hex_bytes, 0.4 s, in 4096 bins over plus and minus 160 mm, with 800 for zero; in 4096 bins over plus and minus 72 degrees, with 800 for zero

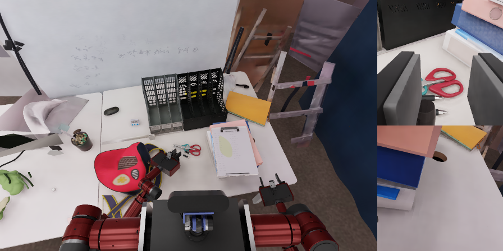R 462 1150 385, -3 35 94, 94 -30 14, 78. L -61 1146 539, 60 27 75, 80 -19 -58, 27. Camera 1311, 1 84 54, 100 -1 0

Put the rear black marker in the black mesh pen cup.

80080080080080080001A8E68367B57FE800803A15
